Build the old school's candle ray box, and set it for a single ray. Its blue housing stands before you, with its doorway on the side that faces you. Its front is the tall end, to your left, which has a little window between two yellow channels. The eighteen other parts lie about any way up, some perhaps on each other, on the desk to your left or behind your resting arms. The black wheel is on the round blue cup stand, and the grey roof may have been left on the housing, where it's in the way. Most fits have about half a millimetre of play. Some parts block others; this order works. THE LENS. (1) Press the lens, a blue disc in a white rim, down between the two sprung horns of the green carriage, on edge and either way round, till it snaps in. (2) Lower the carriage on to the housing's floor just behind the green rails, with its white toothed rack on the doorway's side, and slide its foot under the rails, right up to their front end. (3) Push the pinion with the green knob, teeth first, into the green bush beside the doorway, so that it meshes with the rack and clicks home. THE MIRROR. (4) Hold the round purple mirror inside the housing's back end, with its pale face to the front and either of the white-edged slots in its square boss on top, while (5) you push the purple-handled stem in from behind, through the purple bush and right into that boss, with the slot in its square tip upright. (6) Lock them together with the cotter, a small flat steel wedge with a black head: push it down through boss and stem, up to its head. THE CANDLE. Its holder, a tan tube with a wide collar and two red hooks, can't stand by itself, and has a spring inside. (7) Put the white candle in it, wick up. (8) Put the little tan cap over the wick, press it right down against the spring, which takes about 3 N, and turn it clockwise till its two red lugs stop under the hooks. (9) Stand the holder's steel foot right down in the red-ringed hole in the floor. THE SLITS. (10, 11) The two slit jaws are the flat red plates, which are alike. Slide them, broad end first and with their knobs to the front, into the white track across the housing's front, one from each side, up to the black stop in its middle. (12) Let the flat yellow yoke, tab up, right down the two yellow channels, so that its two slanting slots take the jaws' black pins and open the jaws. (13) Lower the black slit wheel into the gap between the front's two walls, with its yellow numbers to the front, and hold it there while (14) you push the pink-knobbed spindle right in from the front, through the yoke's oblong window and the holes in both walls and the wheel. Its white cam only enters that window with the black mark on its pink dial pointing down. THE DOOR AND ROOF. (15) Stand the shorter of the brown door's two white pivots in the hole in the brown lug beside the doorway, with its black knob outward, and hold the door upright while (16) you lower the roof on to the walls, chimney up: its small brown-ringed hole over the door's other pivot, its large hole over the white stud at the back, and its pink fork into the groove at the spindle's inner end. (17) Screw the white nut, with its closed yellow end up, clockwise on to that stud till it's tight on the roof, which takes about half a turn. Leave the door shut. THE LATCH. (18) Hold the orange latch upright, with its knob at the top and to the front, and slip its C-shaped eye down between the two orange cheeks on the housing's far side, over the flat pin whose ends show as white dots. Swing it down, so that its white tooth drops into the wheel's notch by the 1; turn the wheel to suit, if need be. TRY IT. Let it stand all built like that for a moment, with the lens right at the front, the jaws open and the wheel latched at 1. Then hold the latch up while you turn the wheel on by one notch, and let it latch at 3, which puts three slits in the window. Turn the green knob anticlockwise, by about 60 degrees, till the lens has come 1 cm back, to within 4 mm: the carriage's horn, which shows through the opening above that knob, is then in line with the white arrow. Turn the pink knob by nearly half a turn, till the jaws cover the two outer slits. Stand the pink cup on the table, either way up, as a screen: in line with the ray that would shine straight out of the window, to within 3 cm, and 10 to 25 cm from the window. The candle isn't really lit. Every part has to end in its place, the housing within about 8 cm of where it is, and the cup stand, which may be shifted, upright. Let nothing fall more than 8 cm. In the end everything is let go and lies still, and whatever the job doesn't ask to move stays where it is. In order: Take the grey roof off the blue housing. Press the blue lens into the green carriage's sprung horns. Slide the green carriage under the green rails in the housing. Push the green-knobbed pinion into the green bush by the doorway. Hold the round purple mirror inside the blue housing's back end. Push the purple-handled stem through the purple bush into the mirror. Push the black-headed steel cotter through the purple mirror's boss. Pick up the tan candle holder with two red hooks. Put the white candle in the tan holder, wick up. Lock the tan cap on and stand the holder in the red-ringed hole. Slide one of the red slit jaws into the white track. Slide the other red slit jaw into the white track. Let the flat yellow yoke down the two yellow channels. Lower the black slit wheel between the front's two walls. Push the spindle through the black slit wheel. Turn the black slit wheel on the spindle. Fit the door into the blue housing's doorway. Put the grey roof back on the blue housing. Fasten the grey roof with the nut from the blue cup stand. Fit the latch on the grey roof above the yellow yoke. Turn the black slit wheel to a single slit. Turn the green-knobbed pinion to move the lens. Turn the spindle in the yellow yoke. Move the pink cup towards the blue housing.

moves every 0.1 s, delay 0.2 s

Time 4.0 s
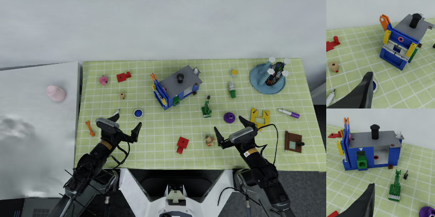C571 R552698303464539585592497540101 L456695307544544578590484459101

R484489507502494498500 L520489507499504497500
R486489506502495498500 L518489506500504497500
R488490506502496499500 L515490505500503498500
R490490505502497500500 L513491505500503498500
